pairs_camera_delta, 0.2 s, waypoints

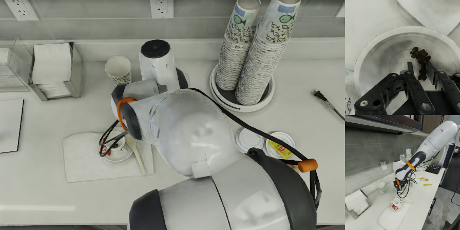R -35 4 968, 1 47 88, -78 -54 30, 30. Camera 893, -1 -45 -89

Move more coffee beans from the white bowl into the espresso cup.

position x=-1 y=-6 z=+17 rotation rx=+1.7 ry=+0.1 rz=+0.5
